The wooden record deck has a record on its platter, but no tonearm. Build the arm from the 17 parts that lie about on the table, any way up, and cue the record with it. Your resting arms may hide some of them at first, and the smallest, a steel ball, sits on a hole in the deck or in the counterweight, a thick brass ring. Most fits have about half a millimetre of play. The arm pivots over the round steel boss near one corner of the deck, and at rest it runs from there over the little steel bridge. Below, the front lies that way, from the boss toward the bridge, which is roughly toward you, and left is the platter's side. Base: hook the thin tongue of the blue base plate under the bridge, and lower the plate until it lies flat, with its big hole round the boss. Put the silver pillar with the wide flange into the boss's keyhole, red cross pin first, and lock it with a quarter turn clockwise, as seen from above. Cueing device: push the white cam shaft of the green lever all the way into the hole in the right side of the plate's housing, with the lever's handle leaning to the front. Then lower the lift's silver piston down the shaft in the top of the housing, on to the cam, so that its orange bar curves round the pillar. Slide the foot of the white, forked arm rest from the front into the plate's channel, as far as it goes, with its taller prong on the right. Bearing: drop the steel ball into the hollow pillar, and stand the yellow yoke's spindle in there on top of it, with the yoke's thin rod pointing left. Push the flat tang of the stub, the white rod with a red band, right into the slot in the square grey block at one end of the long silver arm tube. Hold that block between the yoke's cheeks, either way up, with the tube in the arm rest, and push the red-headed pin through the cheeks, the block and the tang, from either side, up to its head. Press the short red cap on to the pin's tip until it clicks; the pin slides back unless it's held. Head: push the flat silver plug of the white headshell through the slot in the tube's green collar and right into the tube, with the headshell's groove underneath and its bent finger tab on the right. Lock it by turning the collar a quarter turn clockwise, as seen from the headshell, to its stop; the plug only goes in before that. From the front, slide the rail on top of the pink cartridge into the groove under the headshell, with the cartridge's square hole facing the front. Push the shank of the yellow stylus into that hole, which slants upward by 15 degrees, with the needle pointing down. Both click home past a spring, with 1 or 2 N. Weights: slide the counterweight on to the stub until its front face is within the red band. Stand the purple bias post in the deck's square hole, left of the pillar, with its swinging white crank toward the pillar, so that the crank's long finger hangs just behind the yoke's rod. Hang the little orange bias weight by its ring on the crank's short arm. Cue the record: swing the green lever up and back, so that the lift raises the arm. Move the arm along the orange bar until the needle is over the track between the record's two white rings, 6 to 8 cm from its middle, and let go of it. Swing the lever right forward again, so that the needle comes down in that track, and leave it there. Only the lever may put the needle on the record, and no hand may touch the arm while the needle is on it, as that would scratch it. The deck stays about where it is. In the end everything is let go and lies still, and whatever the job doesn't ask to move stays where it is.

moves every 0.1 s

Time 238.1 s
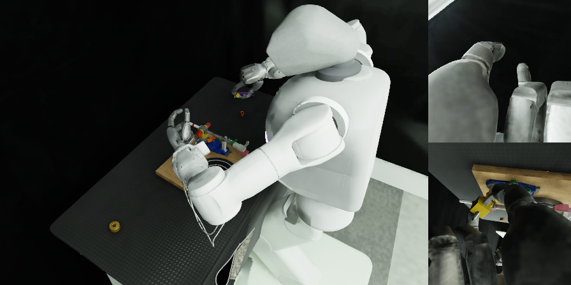C545 R531727550451586487587550505031e639656553 L475692478532450580441556559028e503663365

R461473453489496510490
R462472452489495510490
R462473452489495509490
R462473452489495508490
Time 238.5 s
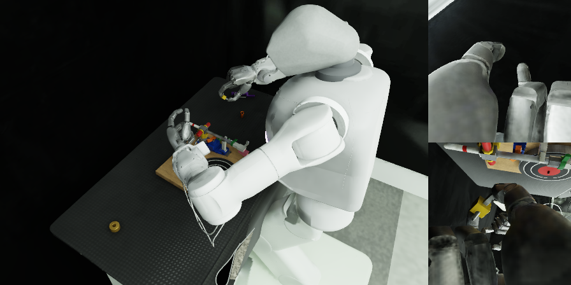C545 R514715529441575469578562501031e629659554 L475692478532450580441556559028e503663365

R462472451489495508490
R461472451488495508490e461505501
R461473450488494507490e457506498
R461472451488494507490
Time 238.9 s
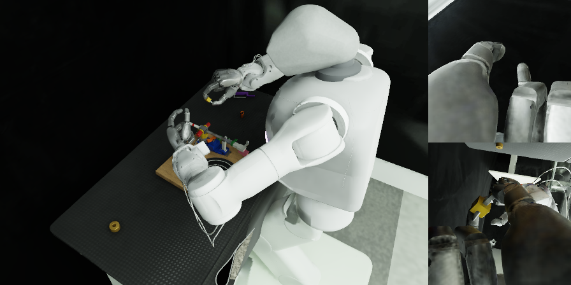C545 R497703508436560452571571495031e612662554 L475692478532450580441556559028e503663365

R462472451488494506490
R465475454489495505490
R468477457489495505490
R477483469492496503490
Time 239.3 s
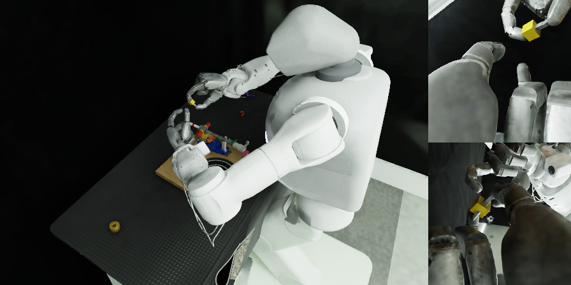C545 R483692490436546439566574488031e596667550 L475692478532450580441556559028e503663365

R484488477495497502490
R492495490
R499499497
hold
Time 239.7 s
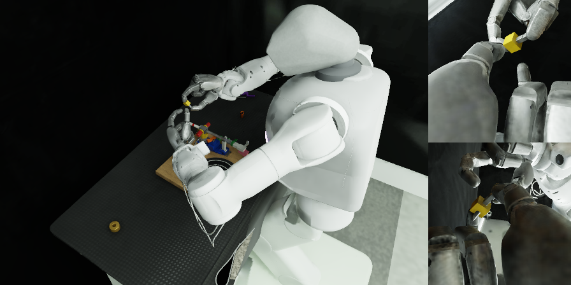C545 R480690486437544436565575486031e592668548 L475692478532450580441556559028e503663365

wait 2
L503496506501499500500
L505493512501499501500
L505493511
L504494508e506512499
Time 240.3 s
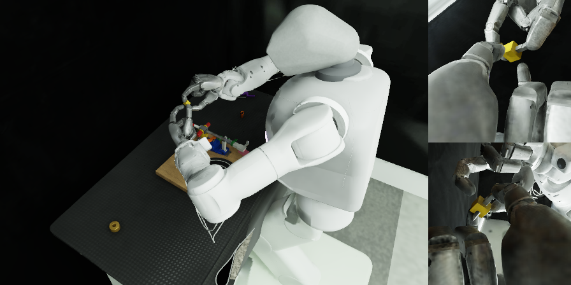C545 R480690486437544436565575486030e592668548 L476689482532449580440555559028e502664367

L503495507e507514498
L503498506
L502498504
hold
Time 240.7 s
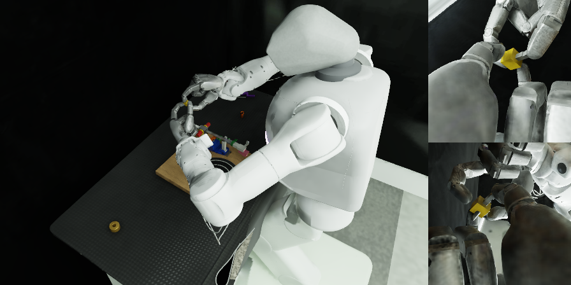C545 R480690486437544436565575486030e592668548 L477688484532449580440555559028e504667366

hold
hold
L500500500501500500470
L500500500501500500470
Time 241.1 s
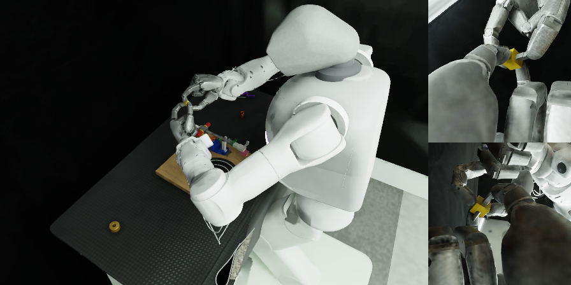C545 R480690486437544436565575487030e592668548 L477688484532449580440554559015e504667366

L500500500500500500488
L500500500500500500488
L500500500500500500488
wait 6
R500500500500500500521
R500500500500500500521
R500500500500500500515
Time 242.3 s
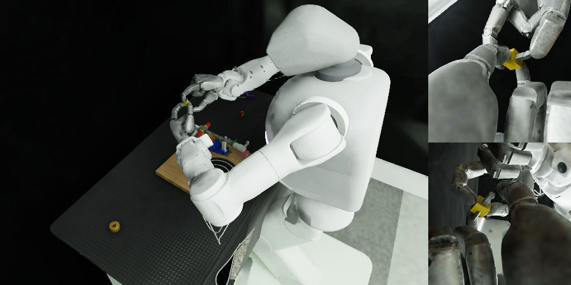C545 R480690486437544436565575486043e592668548 L477688484532449580440554559015e504667366

hold
hold
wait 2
R505497505
R510493510
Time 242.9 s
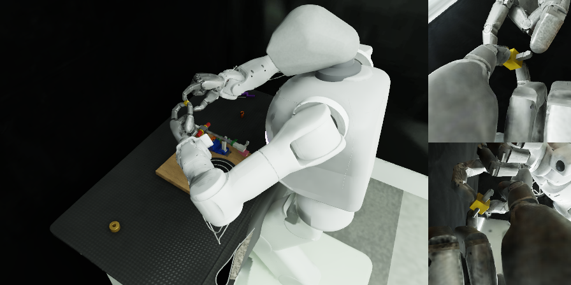C545 R481689488437544436565575486044e593667548 L477688484532449580440554559015e504667366

R512491514
R513491514
R508495508
R502499503
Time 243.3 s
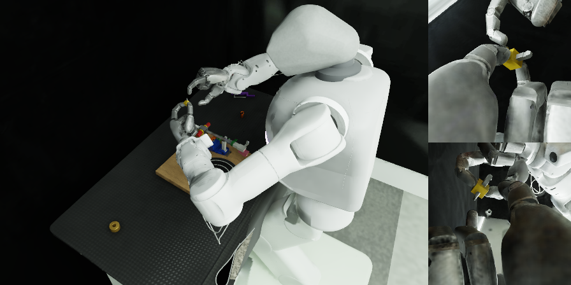C545 R485686492436544436565575486044e598665551 L477688484532449580440554559015e504667366

hold
hold
hold
R509508501498502496474 L504502494497506505490
R519515503496505492474 L508504488494511510490
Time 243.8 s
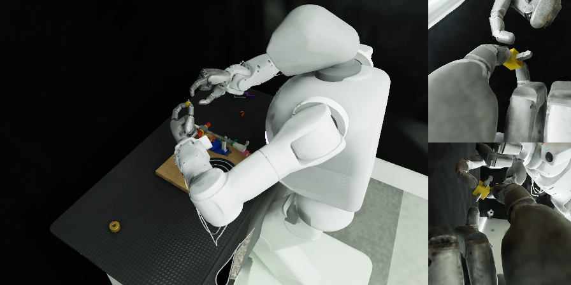C545 R488688492437545437568572483024e602665552 L479689483540453579441553561015e504666365

R529526506494508487493 L514510484490517517490
R537533507493510484500 L520516482488522522490
R541539508494511482500 L523519482489523526490e500494495
R543542509494511480500 L526521483489523528490e500497498
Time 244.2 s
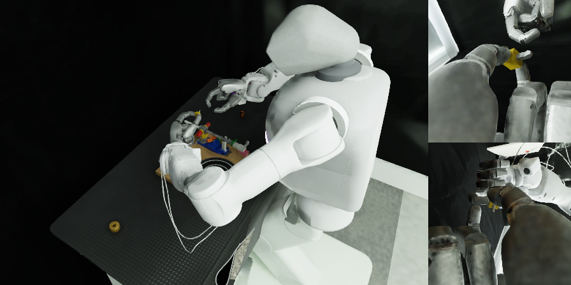C545 R504703494440554441579551466019e616665554 L489696475575487565446544572015e503661363

R544544509494511480500 L527524485491523529490
R544544508494511481500 L527524488493523530490
R542545508495511481500 L530525490495522531490
R541545508496511481500 L531526491497522531490
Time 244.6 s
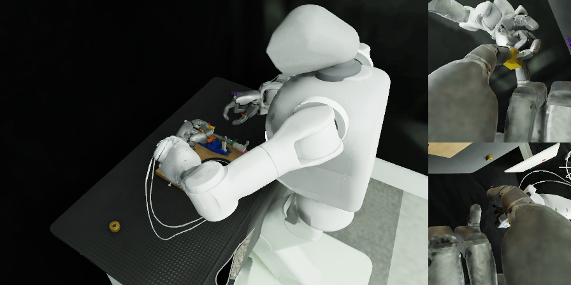C545 R523722497448566445583523449019e628664553 L501708469588532534456528586015e501658365

R541545507497510481500 L531529494499523531490
R541546507497509481500 L532530495501523532490
R536542506498507483500 L534532497503523532490e498503506
R531537505498506486500 L534533499504523531490e498504509
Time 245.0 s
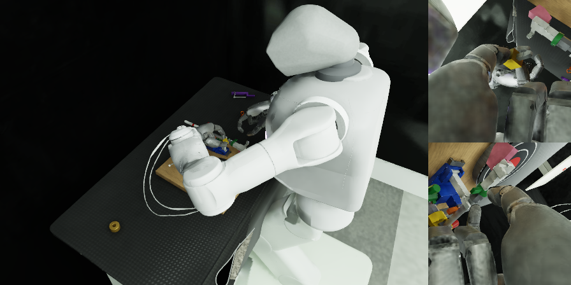C545 R540741500461576448579499439019e634664552 L516722467569572507480509598015e499658369

R522528503499505490500 L536535501506523529490
R515520502500503493500 L536536503508524529490
R507509501500501497500 L538538505509526528490
R501502500 L539540506510527527490
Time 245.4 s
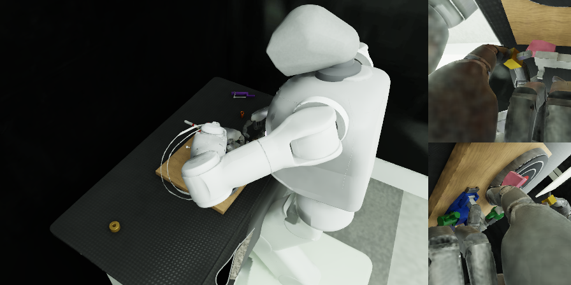C545 R545748501465579449576492436019e635665552 L531739468531595498518496598015e498660377

L540540509510527524490
L540541511509527522490e494503550
L532533511507521516490e495497550
L522523512506516511490
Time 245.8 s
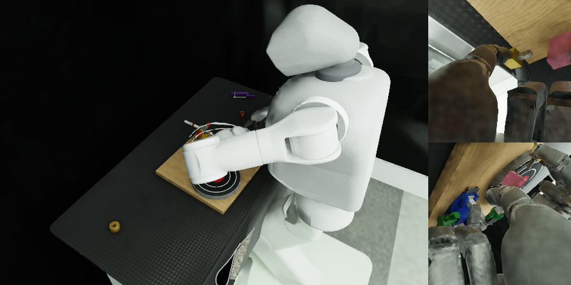C545 R545748501465579449576492436019e635665552 L546754472502600505552495585015e496662394

L505510511503508506490
L491497511
L491496507e496485513
L499499502e497488511
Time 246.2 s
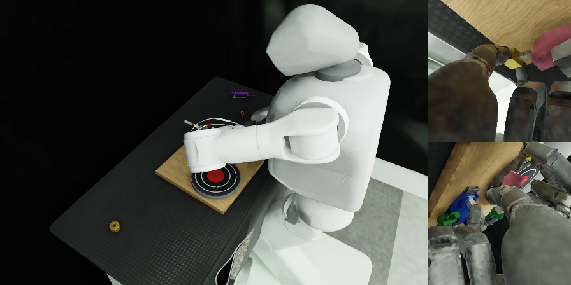C545 R545748501465579449576492436019e635665552 L545755476499600506556495583015e496661401

hold
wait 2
L498499501
L497498501
L497498502
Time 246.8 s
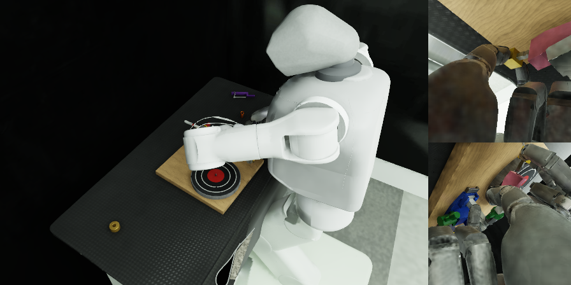C545 R545748501465579449576492436019e635665552 L544755476499600506556495583015e496659402

L498499502e498483515
L498499501e497479519
L497498502
L497499502
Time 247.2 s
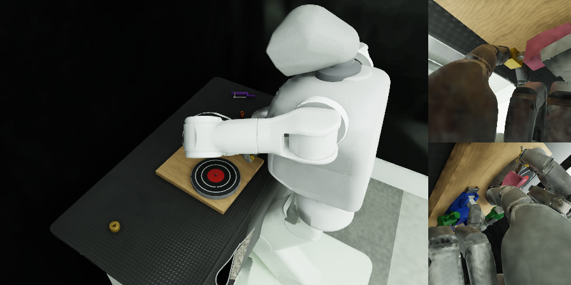C545 R545748501465579449576492436019e635665552 L543754477499600506556495583015e495654407

L498499502e500489511
Le500489511
hold
hold
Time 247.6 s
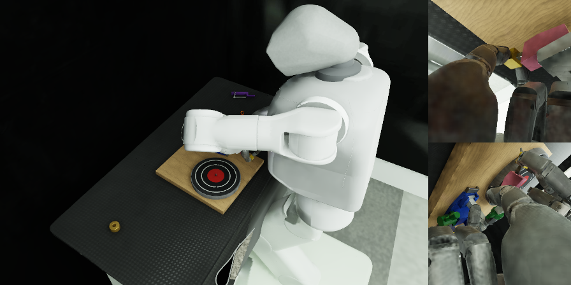C545 R545748501465579449576492436019e635665552 L543754477499600506556495583015e495652409

hold
hold
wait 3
L497499503501500499490
L494497505
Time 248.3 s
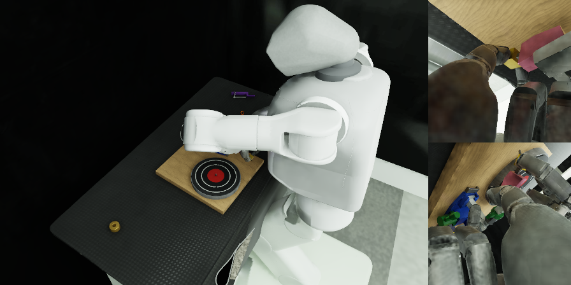C545 R545748501465579449576492436019e635665552 L542754478500600507556494583015e495651409

L495497504
L496498503e501489511
L496499503e501487513
L496499503
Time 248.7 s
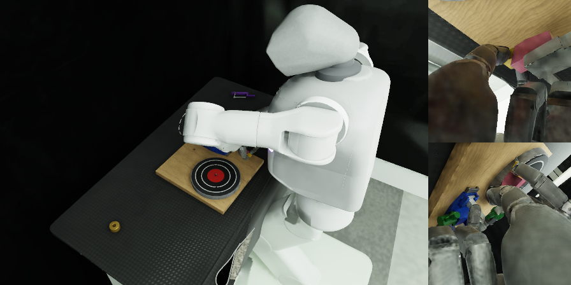C545 R545748501465579449576492436019e635665552 L540753479500600507556494583015e496648412

hold
hold
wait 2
L500500500500499500519
L500500500500499500519
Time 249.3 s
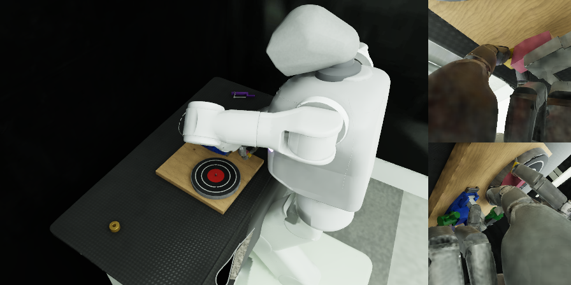C545 R545748501465579449576492436019e635665552 L540753479500600507555494583021e496648412

L500500500500500500512
hold
hold
hold
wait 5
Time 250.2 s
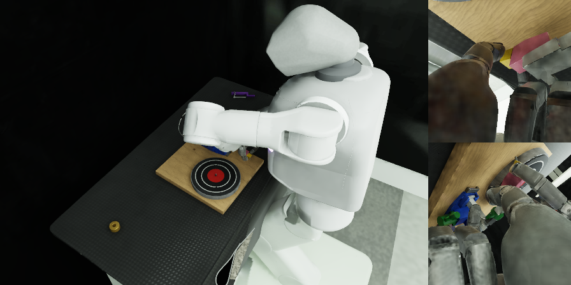C545 R545748501465579449576492436019e635665552 L540753479500600507555494583028e495648412

L500492500500500500519
L500485499500500500519
L493477495501496499508
L487472491502492498500
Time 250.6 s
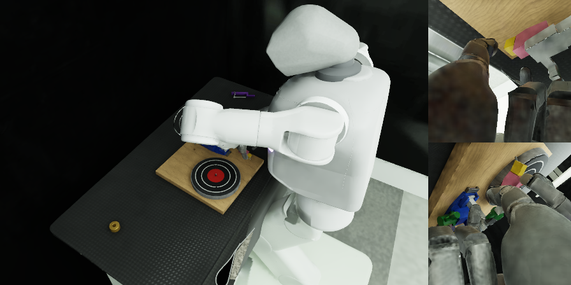C545 R545748501465579449576492436019e635665552 L539745478501600508552493585046e494643406

L470471482505480497500e493474458
L457472473507470495500e496476439
L449476468507466494500
L447478467507465494500
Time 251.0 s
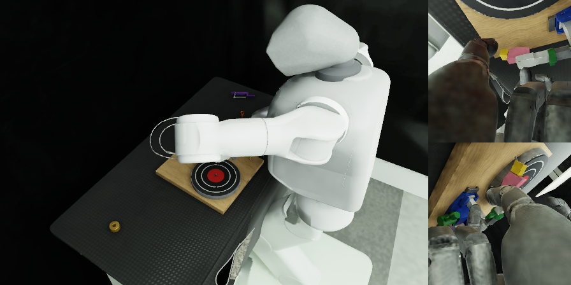C545 R545748501465579449576492436019e635665552 L521734466503598519511481598046e494635382

L446482466508464493500
L446485465509463493500
L446489464508462493500
L445492464508462493500
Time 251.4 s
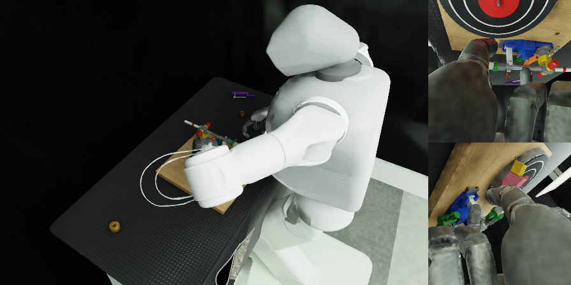C545 R545748501465579449576492436019e635665552 L497728452499595532455471584046e503635356

L446497464508463493500
L446500464508463493500
L446504464508463493500
L446507464508463493500
